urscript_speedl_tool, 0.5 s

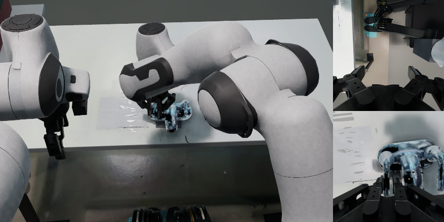R -38 1008 869, 0 100 0, 100 0 -8, 17. L -236 765 577, 2 100 0, 9 0 -100, 85. Camera 1066, 0 76 65, 100 0 0

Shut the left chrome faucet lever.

speedl(in_tool([0.001, 0.001, 0.000, 0.00, 0.00, -0.08]), a=5) # right
rq_move(205) # right
speedl(in_tool([0.000, 0.000, 0.000, 0.00, 0.00, 0.00]), a=5) # left
rq_move(0) # left
